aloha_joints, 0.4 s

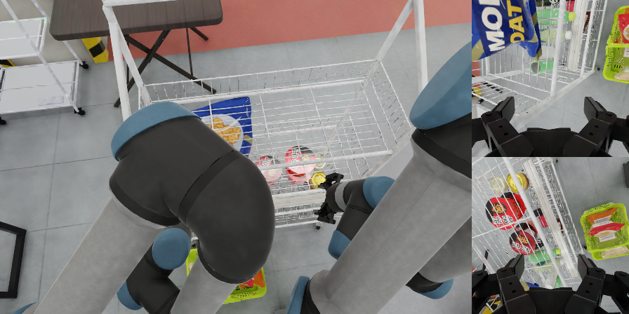R joints -218 -52 153 -199 -74 74, 376 -287 792, 27 14 -95, -90 38 -20, 67. L joints -231 -31 148 -226 -67 38, 399 124 748, 48 2 -88, -87 -8 -48, 85. Camera 152 1 1651, 42 -7 -91, -15 -99 1
[-4.028, -0.534, 2.589, -3.945, -1.176, 0.658, 1.00, -3.813, -0.907, 2.668, -3.466, -1.285, 1.298, 0.78]

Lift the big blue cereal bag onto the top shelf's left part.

[-4.028, -0.534, 2.589, -3.945, -1.176, 0.658, 1.00, -3.665, -0.623, 2.629, -3.912, -1.245, 1.262, 0.78]
